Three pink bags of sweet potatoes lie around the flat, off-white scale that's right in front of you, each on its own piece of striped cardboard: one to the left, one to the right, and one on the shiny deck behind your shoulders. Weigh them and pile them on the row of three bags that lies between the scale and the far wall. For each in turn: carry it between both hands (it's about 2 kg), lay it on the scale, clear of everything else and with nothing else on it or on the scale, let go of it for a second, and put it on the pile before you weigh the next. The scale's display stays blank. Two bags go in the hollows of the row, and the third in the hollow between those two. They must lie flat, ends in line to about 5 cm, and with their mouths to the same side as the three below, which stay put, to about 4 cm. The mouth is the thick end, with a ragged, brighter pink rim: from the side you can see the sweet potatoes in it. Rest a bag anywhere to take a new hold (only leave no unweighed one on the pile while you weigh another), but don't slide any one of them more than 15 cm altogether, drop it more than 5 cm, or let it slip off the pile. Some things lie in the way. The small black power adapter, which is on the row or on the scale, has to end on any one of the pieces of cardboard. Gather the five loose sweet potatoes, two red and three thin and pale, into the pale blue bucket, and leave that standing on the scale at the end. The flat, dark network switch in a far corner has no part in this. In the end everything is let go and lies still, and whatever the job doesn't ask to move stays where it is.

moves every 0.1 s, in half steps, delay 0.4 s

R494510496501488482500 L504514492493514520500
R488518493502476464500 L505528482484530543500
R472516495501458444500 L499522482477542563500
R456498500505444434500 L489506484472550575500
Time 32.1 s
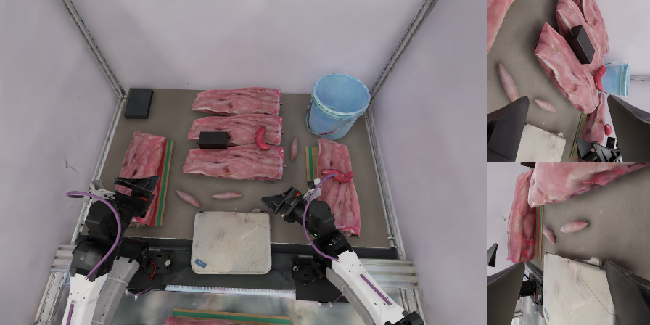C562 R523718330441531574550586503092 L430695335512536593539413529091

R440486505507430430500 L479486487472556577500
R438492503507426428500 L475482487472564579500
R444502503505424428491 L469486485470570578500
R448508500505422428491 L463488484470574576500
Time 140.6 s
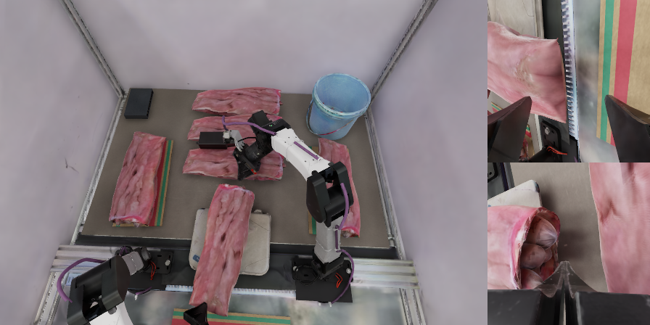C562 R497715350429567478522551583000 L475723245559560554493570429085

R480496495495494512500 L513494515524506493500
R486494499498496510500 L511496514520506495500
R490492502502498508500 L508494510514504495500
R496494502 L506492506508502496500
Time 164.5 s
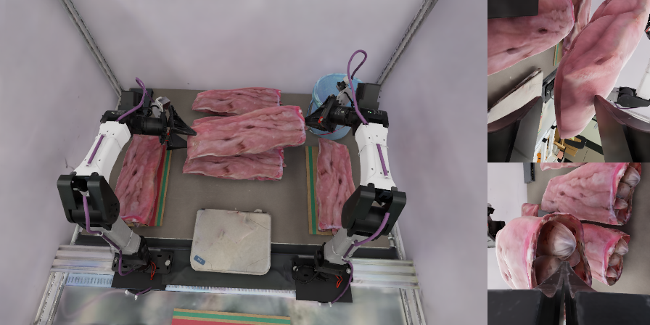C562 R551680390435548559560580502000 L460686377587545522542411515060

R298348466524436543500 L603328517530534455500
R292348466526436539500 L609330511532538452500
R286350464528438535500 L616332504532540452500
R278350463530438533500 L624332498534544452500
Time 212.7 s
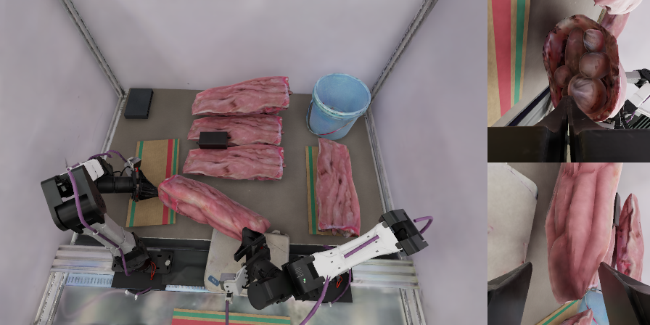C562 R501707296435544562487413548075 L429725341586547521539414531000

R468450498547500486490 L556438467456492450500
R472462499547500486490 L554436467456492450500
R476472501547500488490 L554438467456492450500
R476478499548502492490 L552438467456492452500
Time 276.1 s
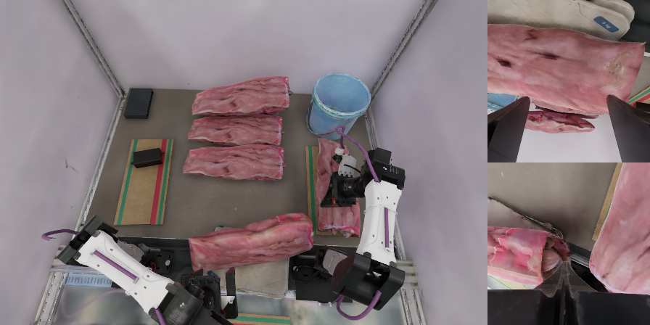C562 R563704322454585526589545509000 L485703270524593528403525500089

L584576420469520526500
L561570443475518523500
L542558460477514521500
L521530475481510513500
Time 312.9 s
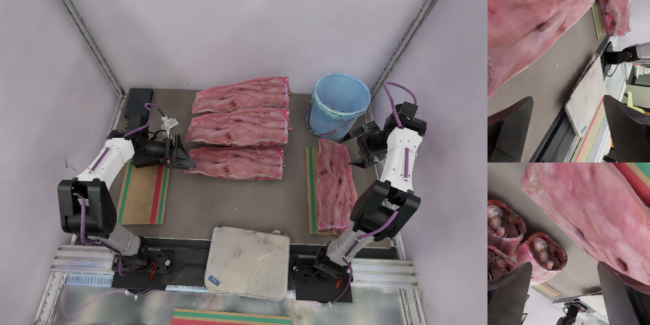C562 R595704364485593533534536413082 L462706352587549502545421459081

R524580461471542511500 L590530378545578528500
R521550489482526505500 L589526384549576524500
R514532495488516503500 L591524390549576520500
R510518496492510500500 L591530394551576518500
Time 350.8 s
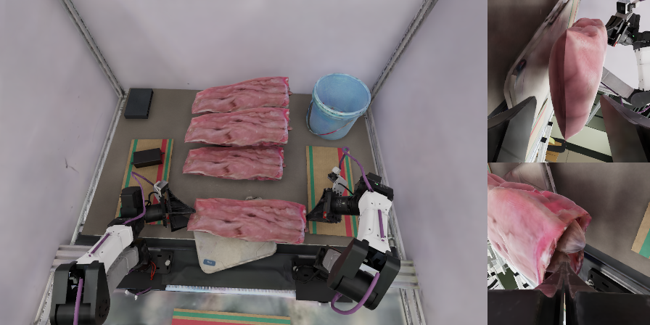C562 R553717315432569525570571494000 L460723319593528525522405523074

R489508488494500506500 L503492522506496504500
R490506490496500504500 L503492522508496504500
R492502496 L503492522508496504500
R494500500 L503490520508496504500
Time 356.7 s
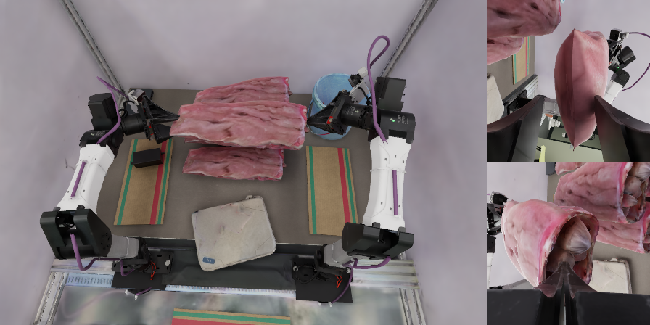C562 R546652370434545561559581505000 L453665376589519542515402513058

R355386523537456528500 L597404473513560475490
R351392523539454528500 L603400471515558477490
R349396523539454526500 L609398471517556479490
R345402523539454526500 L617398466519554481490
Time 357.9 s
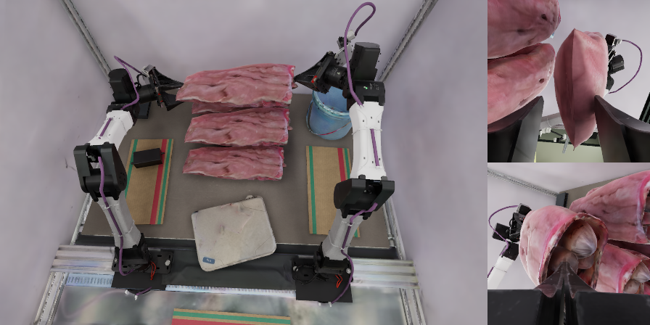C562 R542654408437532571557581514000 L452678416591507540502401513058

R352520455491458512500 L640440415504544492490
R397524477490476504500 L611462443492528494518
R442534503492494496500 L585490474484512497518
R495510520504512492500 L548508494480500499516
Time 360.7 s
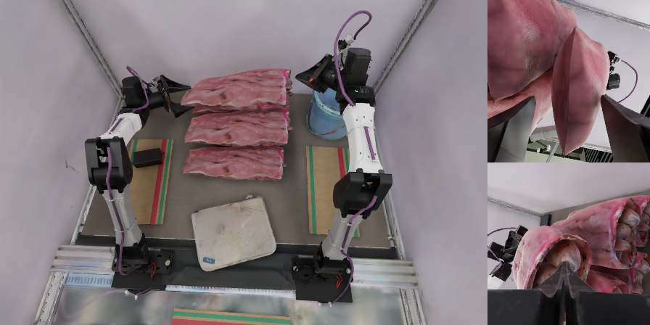C562 R546661417448531580564576511000 L454691422588514545500404528075

R498504500 L498492496
R498504500 L498492498
R498504500 L496494502
R500504502 L496496502
R500504502 L496498504
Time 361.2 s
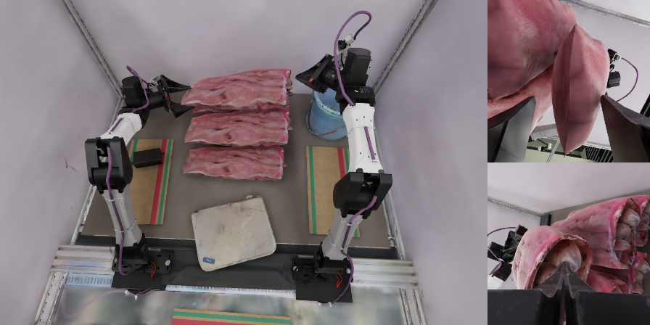C562 R546661416448531580564576511000 L454690421589513543501404527076

R500504502 L496498506
R500504502 L496498506
R500504502 L496498506
R500504502 L496498506
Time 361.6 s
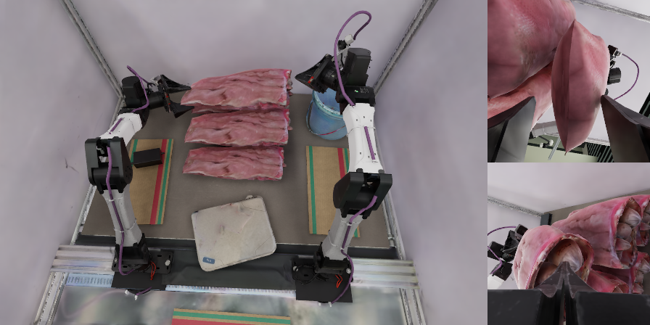C562 R546661416448531580563576512000 L454690420590512542501403526076

R500504502 L496498506
R500504502 L496498504
R512496499500500498500 L478502497500500500500
R522488499504502496500 L461508488
R534490494509500482500 L423524482500502502500
R538492492515496469500 L387540477500498506500
R547516488517486447514 L376540460509498514500
R557538485519480429508 L375538450517496519500
R575572486514476417528 L419514406523498529500
R585596486510474409519 L462496368528502535500
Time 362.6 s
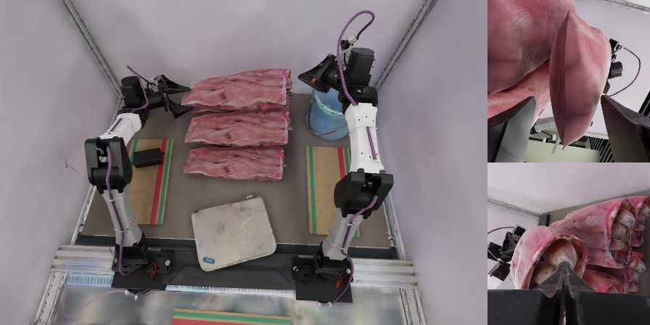C562 R549661416449532580566575512000 L453690418592510538502403523076

R596608487505472406537 L508500339526506543490
R600606487503472404522 L536510332526510551490
R592592490504472410515 L565550347523514561478
R582582492500472418500 L583588362515516571484
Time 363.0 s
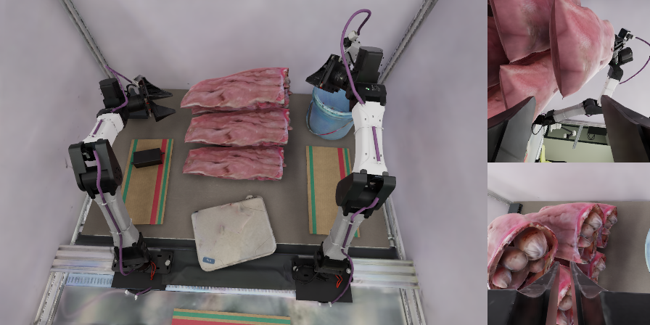C562 R559666414453540579584547526028 L438687409591513539512401506076

R556560495501476436500 L597620385514520581473
R534544498500482452500 L597636401514524589484
R518524497499488470500 L590644416517526595474
R510512498499494480500 L583650426521526599484
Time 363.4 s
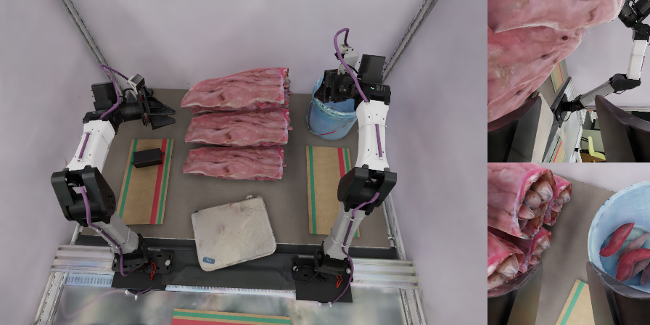C562 R570680413461555574592515537050 L448676387591521535529407479057

R508508498497498488500 L571650435525528599476
R506506498498500492500 L563644445533530599486
R504504498 L558640459539532598483
L553650469541532600493
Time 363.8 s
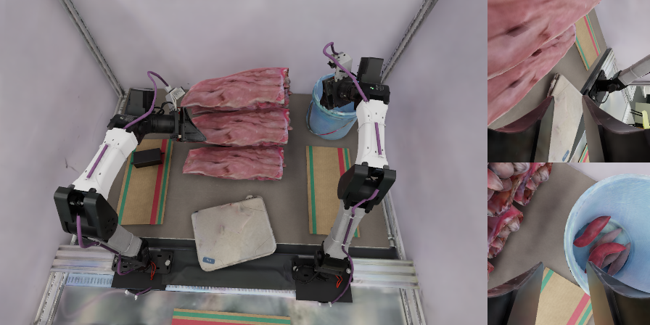C562 R576686413467562571589496545050 L473684369587545522550426454027

L545660484543532602500
L536660494549532602500
L528658509551532596500
L521656517552532590500
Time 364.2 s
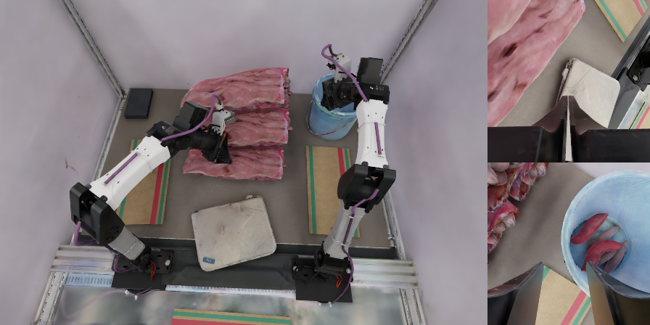C562 R577686413469563571589493545050 L494694355572568515555458427001

R496498500 L497650528544522576500
R496498502 L478642537535514564500
R496498502 L452628542524504551500
R496500500 L444618547518496539500
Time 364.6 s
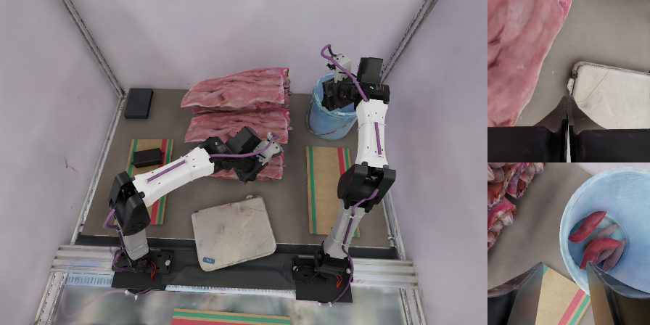C562 R578687413470564570589492545050 L513711347550584519542495409000

R496502500 L434612539512494533500
R496502498 L425618528506492536500
L427604526502492534500
L431586525502492532500
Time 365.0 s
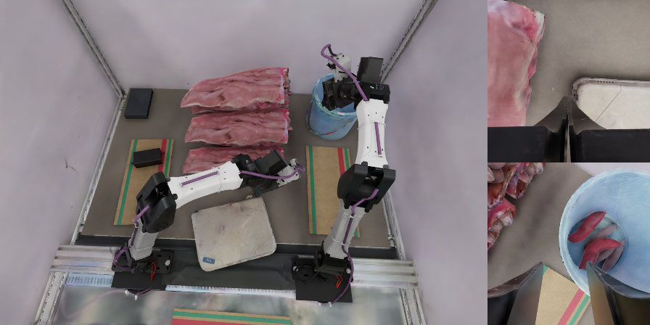C562 R578686413470564571589492545050 L520726346537589526529516405000

L433570525503492530500
L433564523503492530500
L429564521501492530500
L427564522502492532500
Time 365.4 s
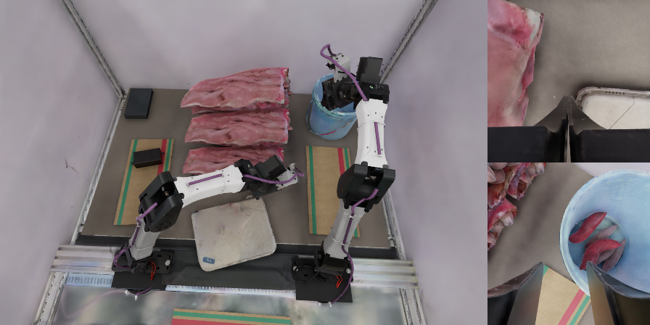C562 R577686413470564570589492545050 L519733346535590527528517406000

L433560519501492530500
R500494500 L449542516501494522500
R500492502 L468518508501496514500
R500492502 L486498501500498506500
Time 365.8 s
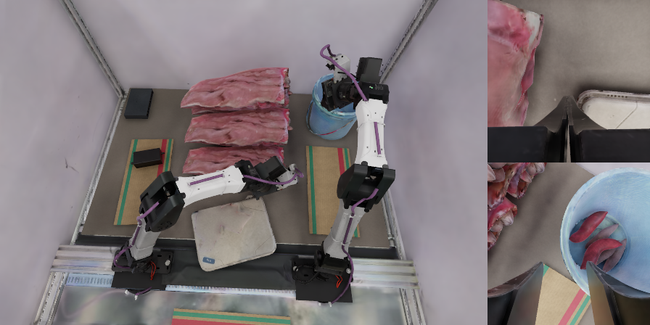C562 R577687413469565570589493546050 L517736347532591527528519406000

R500492502 L498492498
R500492502 L504492498
R500492502 L506492498
R500492502 L508490500
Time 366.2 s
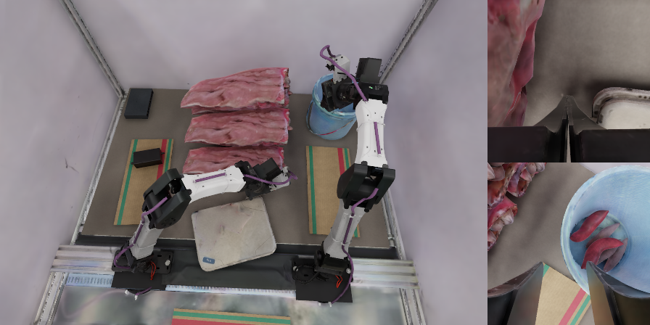C562 R577688413469565570589493546050 L511742349522593529528522407000

R500492502 L508492500
R500492502 L508492500
R500492502 L508492502
R500492502 L508492502
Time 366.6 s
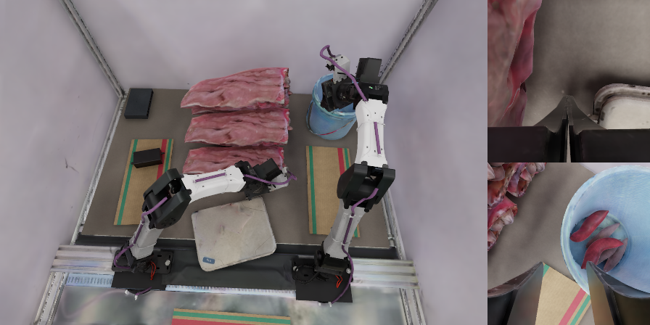C562 R577688413469565570589493546050 L509742349520594529528522407000

R500492502 L508492502
R500492502 L508492502
R500494500 L506494500
L502496500
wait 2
R498504508512498503500 L502498490
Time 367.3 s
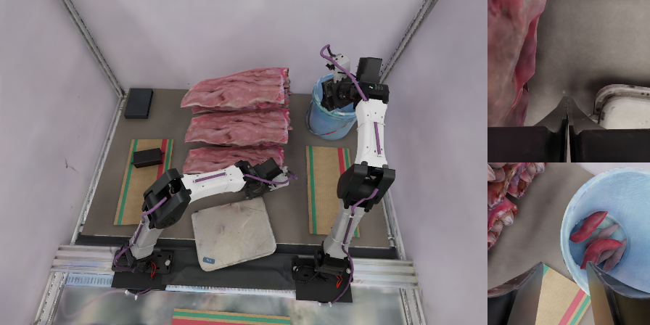C562 R577687413470564570589493545050 L510742349521593529528522407000

R499508518522498505500 L503498482
R495528522520498505500 L509500470498502498500
R493530530518500505500 L516500459494502496500
R492538536512500505500 L521502447492506494500
R486552533506500504500 L525502441490508494500
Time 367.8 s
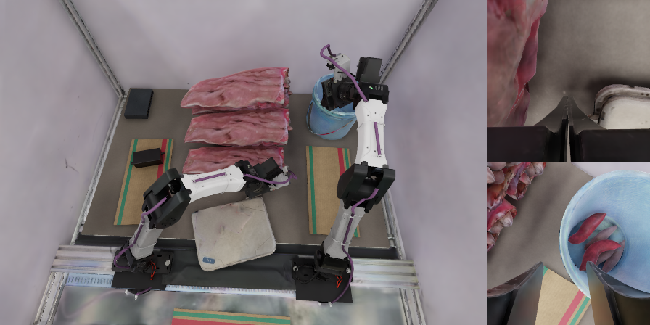C562 R577689413469563571588492546050 L510742349521593529529522407000

R481556525500500504500 L523502441492508494500
R481564519494498504500 L523504437492510496500
R488558511492500504500 L523504435492510496500
R498554506490502504500 L519508437490510498500
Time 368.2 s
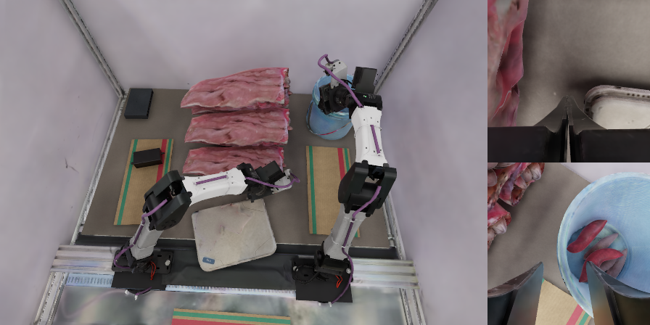C562 R576693416468558575589490545050 L512741346522593528527522406000

R500552502490502504500 L515510439490510498500
R500550502490502504500 L513510439490510500500
R500550500490502504500 L513510437490510500500
R500550500488502503500 L513512435490510500500
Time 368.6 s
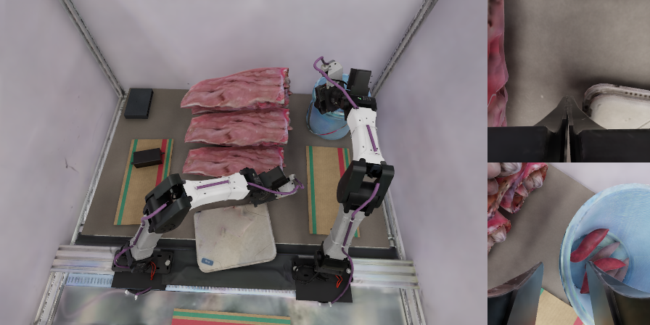C562 R574695419467556576588489546050 L516740342526593528524522406000

R500544498488502503500 L513512435490512502500
R500532500492500502500 L511512435490512502500
R500516498 L502512452492508504500
R500502496 L492512468494504506500
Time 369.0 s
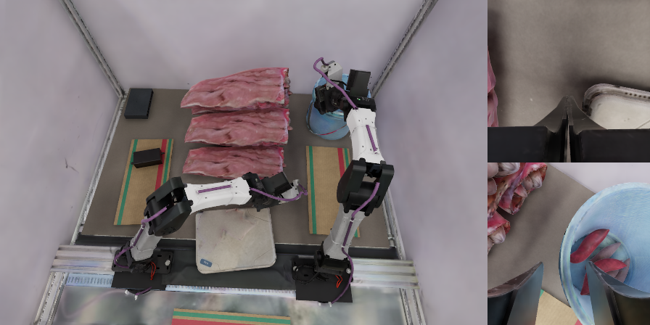C562 R574697419467556576588489546050 L519740337528592527521522405000

R500494498 L483514485496500508500
R502494498 L478514495496498508500
R500494498 L472514503498496510500
R500494498 L468514510498494510500
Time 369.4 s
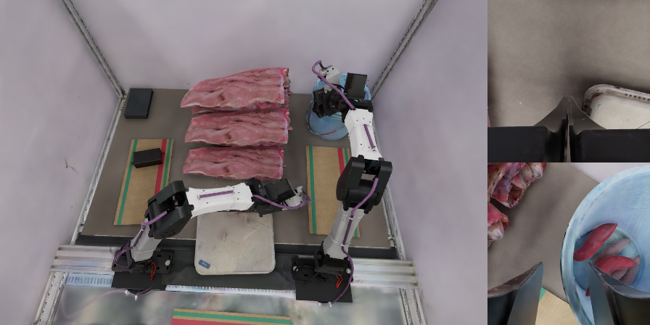C562 R574702419467559574589493546050 L522740333529592527517522404000

R500494498 L470514507498496510500
R500494498 L472514503498496510500
R500494498 L476512501498498508500
R500494498 L480512501498498506500
R502494498 L480512501498498506500
R502496498 L480512501498498506500
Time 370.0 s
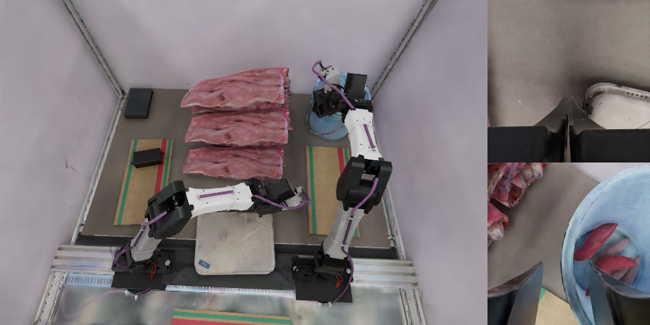C562 R574702419467559574589493546050 L520740333528592526518522404000

R502496498 L482512501498498506500
R502496498 L486510499
R502496498 L492506496
R502496498 L496502496
R502496498
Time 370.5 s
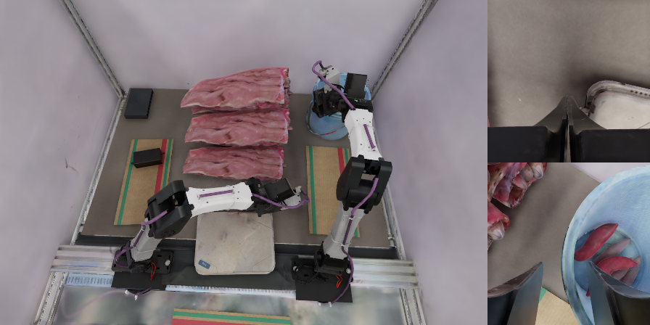C562 R574702419466559574588493546050 L519740333527593526518522404000

R500496498
R500496498
R500496498
R500496498
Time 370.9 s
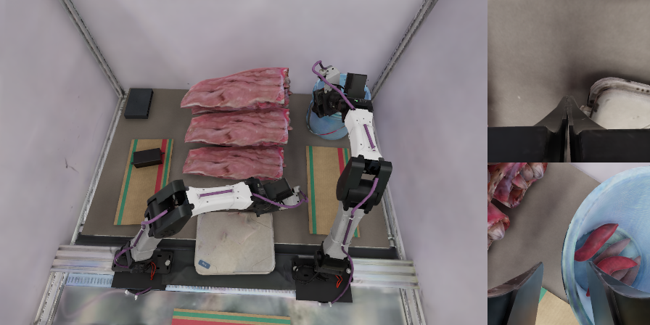C562 R573702419466559574588493546050 L518741334525593526518522404000

R500496500500500500460 L488482497498500506500
R500496500500500500460 L472466495497502512500
R500496500500500500462 L484428503496496504500
R500496500500502498485 L511390512498490492500
R500498500500502498485 L497374520497478480500
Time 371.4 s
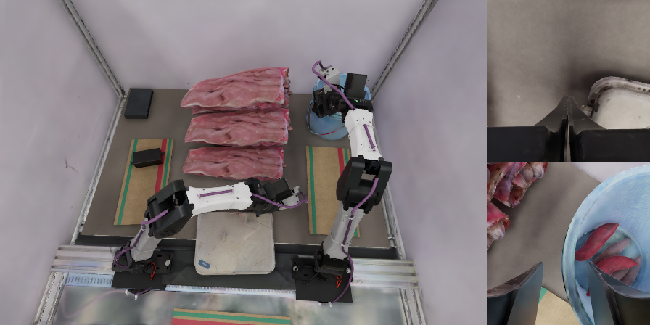C562 R573703419466559574588493546044 L517742334524593526518522404000

R500496500500502498485 L465378526497464476500
L395398521491454482500
R502498500502500496490 L351416517487448489500
R504450508512498491490 L324432510486448493514
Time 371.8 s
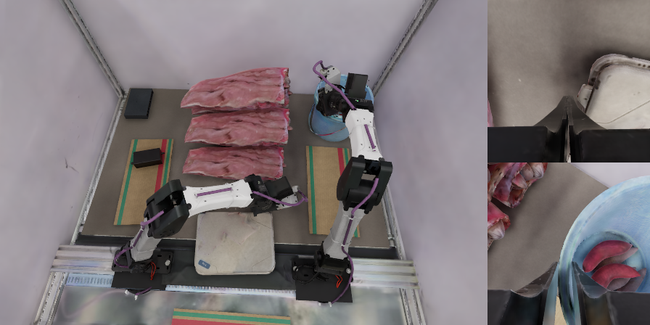C562 R574702419466558574588493546016 L516733333521595525520521404000

R507404516523498489490 L324438508486450493507
R507354520533498486490 L328442504488450491527
R510306534549498484490 L332446502488452491518
R503290520555498483490 L332452498490452490540
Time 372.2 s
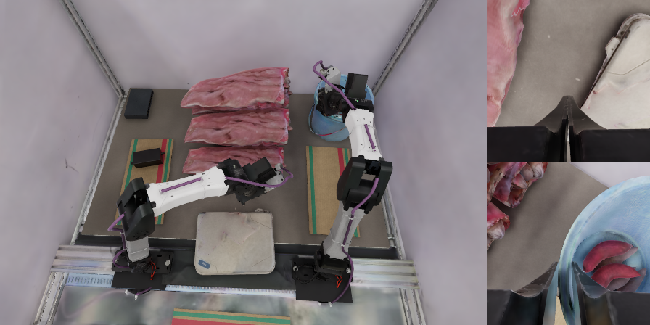C562 R574702419466559574588493546016 L500719337523594527541516410000

R496298496555496483490 L334454494490454490526
R483324447547496486490 L333458490493454488540
R476334407539494488490 L335458488495454488528
R468350381535494488490 L339460490500452490534
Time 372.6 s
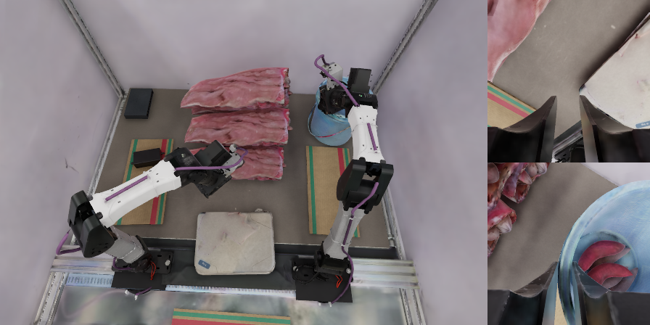C562 R574695416467561572589494545017 L471708339520594529564509424030

R464362376534494490490 L346460493502452492518
R460384380534494490490 L382474498502462494511
R460404384530494491490 L416482500502474496500
R461418388528494493490 L464490506500494498500
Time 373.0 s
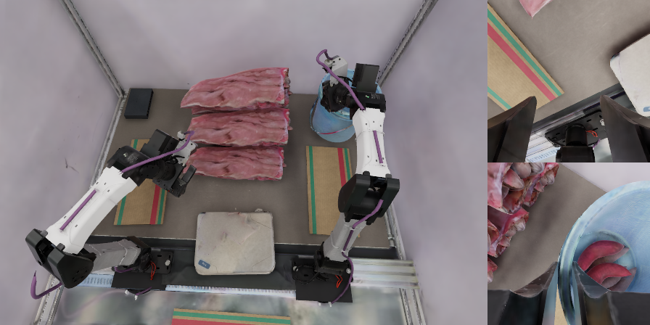C562 R571681406468558575589491545016 L443699339518592535585503448077

R459424390528494493490 L490492508
R459426392528492493490 L503494512502508498500
R455428394530492495490 L505492514502508498500
R451430398530490497490 L503492516504506498500
